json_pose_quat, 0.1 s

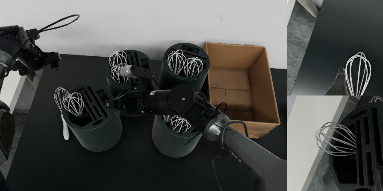R 341 170 245, 12 84 -53, 43 -52 -73, 0. L 476 431 163, 24 7 -97, 40 -92 3, 69. Camera 86 44 800, 47 6 -88, 13 -99 0
{"right": {"position": [0.341, 0.170, 0.245], "rotation": [0.458, -0.859, -0.168, -0.158], "gripper": 0.000}, "left": {"position": [0.476, 0.431, 0.163], "rotation": [0.009, -0.971, -0.204, -0.124], "gripper": 0.069}}

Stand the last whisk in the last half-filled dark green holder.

{"right": {"rotation": [0.458, -0.858, -0.168, -0.158]}, "left": {"position": [0.464, 0.419, 0.104], "rotation": [0.000, -0.980, -0.197, -0.036]}}
